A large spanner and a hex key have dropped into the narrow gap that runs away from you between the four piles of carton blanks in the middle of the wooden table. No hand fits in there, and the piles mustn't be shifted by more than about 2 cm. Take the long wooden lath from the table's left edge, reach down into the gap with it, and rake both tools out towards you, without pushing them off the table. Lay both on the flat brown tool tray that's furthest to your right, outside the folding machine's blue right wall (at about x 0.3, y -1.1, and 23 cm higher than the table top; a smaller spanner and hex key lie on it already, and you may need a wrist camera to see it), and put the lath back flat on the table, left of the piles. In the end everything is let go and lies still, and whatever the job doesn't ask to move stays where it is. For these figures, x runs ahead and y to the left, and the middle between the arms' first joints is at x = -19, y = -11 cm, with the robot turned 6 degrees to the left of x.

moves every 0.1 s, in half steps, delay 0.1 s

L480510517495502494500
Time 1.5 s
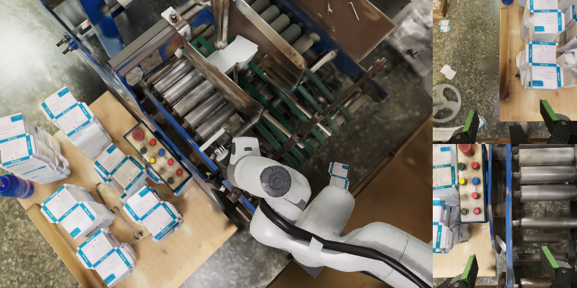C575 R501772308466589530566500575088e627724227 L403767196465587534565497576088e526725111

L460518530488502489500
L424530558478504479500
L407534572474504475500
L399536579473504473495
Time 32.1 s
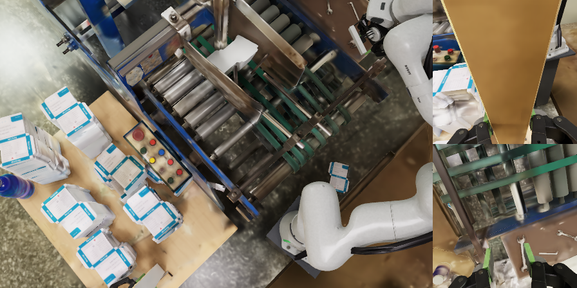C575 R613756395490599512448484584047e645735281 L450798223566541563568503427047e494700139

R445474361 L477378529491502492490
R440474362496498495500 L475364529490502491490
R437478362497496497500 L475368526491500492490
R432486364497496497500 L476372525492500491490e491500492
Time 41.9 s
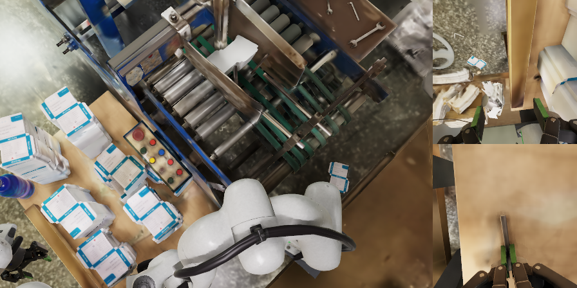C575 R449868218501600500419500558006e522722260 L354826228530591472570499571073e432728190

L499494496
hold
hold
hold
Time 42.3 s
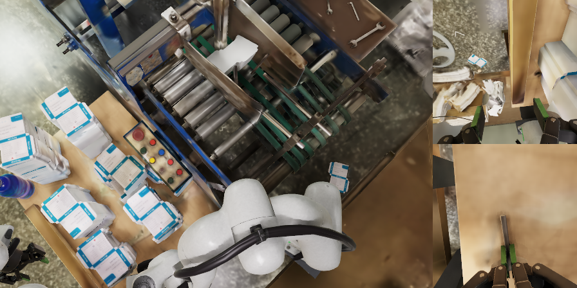C575 R449868218501600500419500558006e522721260 L354824228530591471570499571073e432727189

hold
R502468499
R505436496
R536392506
R564376514
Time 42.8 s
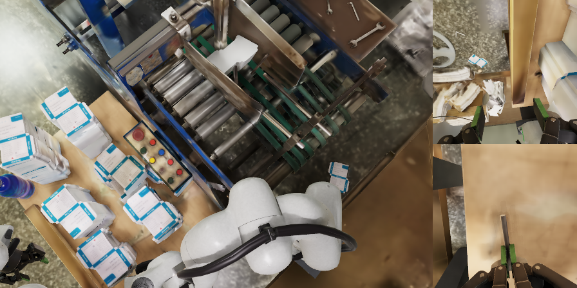C575 R450859218500600500419500559006e529716260 L354824228530591471570499571073e432727189

R595388543500502500494
R605406564
R607412572500504500494
R598400564
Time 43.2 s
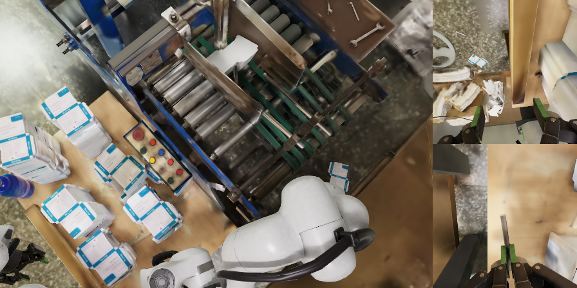C575 R466839225500600500420500560006e554702258 L354824227530591471570499571073e432727189

R589386556501504502494
R581384557503504503494
R574382558503504503494
R574380555503504503494
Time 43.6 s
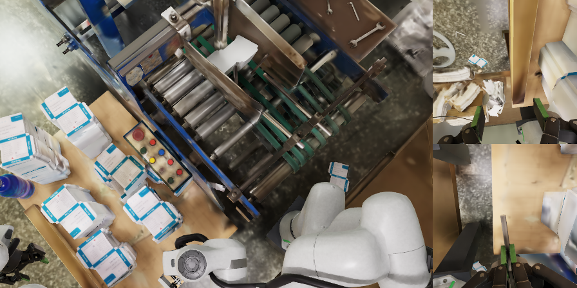C575 R484816239498600502422497562006e594701249 L354824227530591471570499571073e432727189

R573378556504504502494
R573380556504504502494
R574384561504504502494
R577386568504504502494
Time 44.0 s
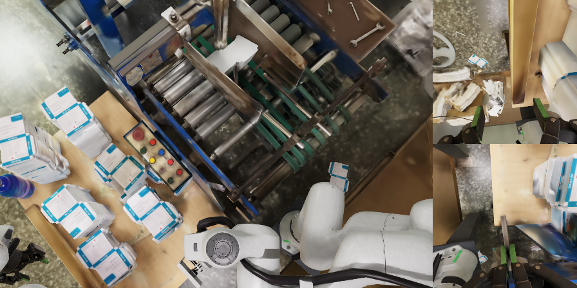C575 R501787252495600505424493565006e624714246 L354824227530591471570499571073e432727189

R586400579504506502494
R590410584503508500494
R596430594503508500494
R600438599503508500494
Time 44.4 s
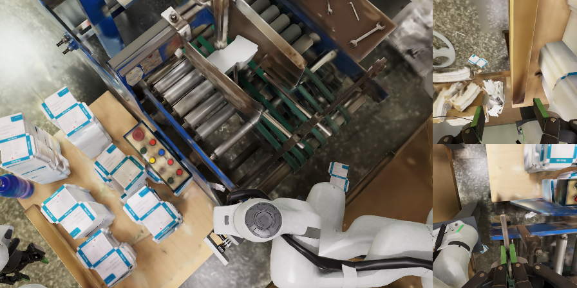C575 R520766268494600507428491569006e638726244 L354824227530591471570499571073e432727189

R605456605500508500494
R607466606499510498494
R605474608500510497494
R605472608502510499494
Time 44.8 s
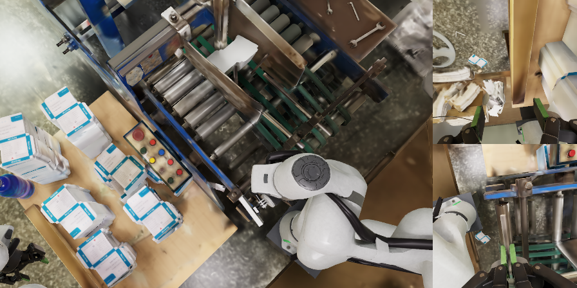C575 R539758287494600507432491573006e645735242 L354824227530591471570499571073e432727189

R607470606502510499494
R608472608502508499494
R605474608500508497494
R605476611499510498494
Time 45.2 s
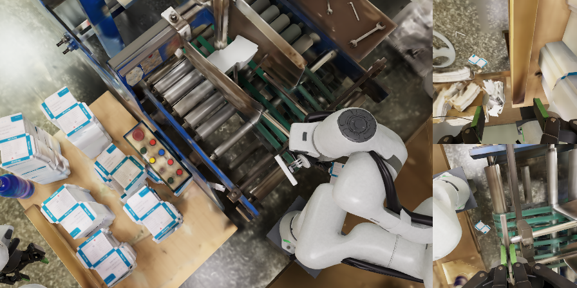C575 R564751313495600508438490578006e647739242 L354824227530591471570499571073e432727189

R601480616500510500494
R597484620502508499494
R589492623502506499494
R582498630501506502494
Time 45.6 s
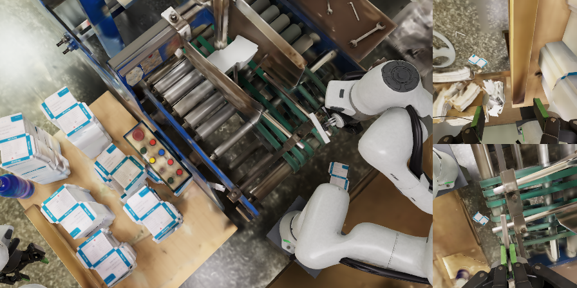C575 R585748337495600508443490582006e647737247 L354824227530591471570499571073e432727189

R574506636503506503494
R573512637
R565520638503504503494
R561522639503504503494
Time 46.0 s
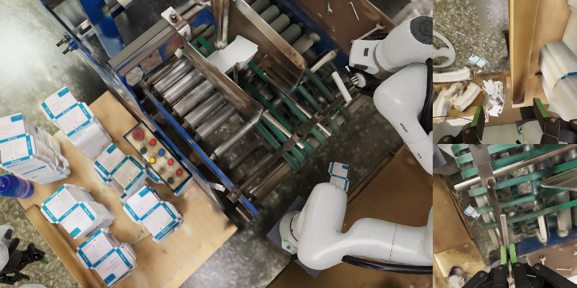C575 R601751365493599510446488584006e646733259 L354824227530591471570499571073e432727189

R559526640504502505494
R558528642503502503494
R555530641503504503494
R554530643503504503494
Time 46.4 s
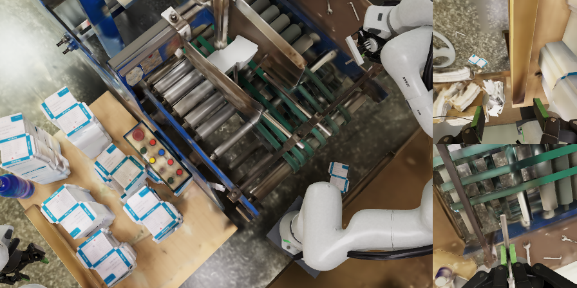C575 R613757394489599512449484584006e643731276 L354824227530591471570499571073e432727189

R544540640503506500494
R535550640502508496494
R512568636504512489494
R501576632504516483494
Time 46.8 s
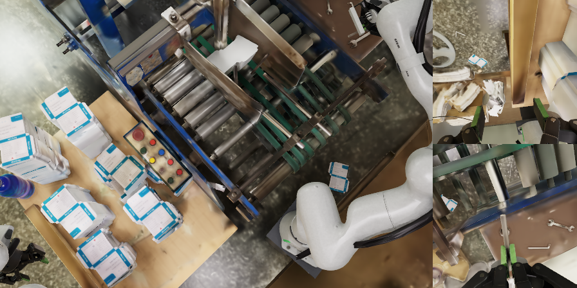C575 R620768423491598515453482586006e637734298 L354824227530591471570499571073e432727189

R492572606504516483494
R491560586501514486494
R498538557502512490494
R500526544502508493494
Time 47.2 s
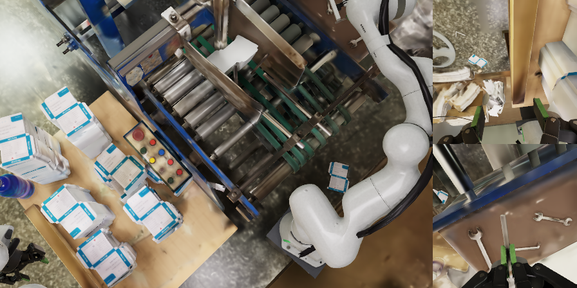C575 R617783444503599517460486591006e627739315 L354824227530591471570499571073e432727189

R504510520
R508500506
R507494499
R504496499
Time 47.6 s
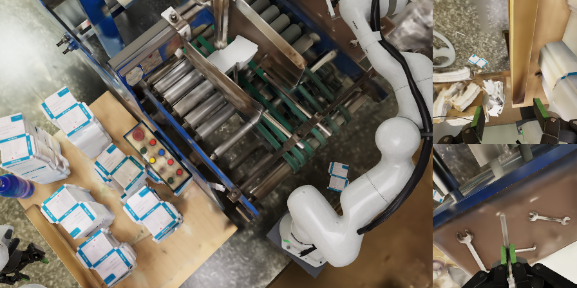C575 R617786448505598517462486591006e624741319 L354824227530591471570499571073e432727189

R503498500
R503498500
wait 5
R502514499495516504494
R503528500491530505494
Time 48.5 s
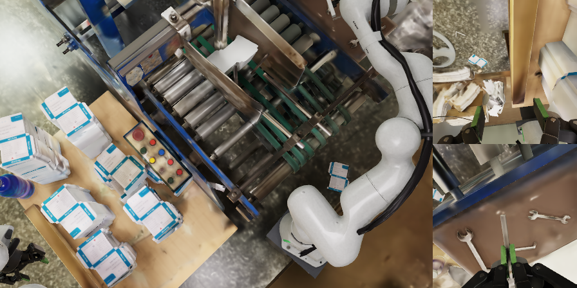C575 R618786447505598517465486593006e624741319 L354824227530591471570499571073e432727189

R499542506486538509494
R498546507485544510494
R501556504485546510494
R504562505486544509494
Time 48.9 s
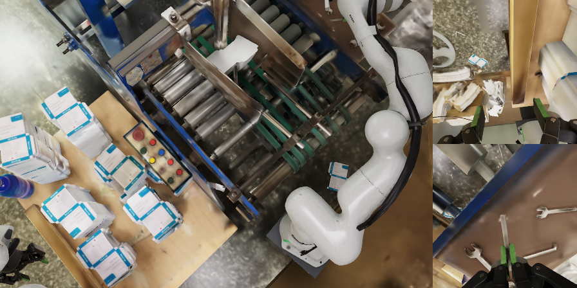C575 R618795447503600505495495600006e619746325 L354824227530591471570499571073e432727189

R501558504492526506494
R498548504497508503494
R498530501
R500522500
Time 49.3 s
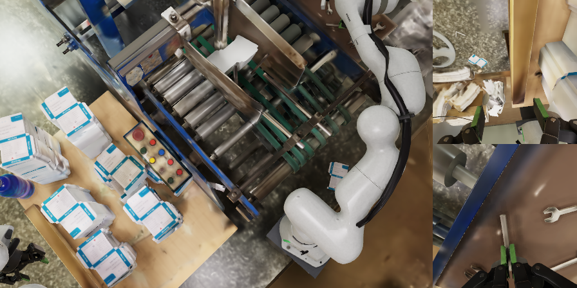C575 R618806448501600500511500599006e617751329 L354824227530591471570499571073e432727189

R501512502
R501506502
R500504503501500502518
R497504503501500502518
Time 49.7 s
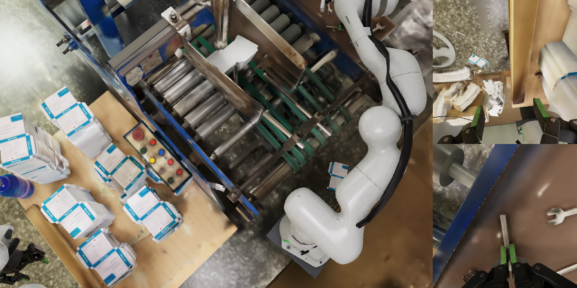C575 R619808448501600500511500599006e618752329 L354824227530591471570499571073e432727189

R498502501501500502517
R498502501500500500507
hold
hold
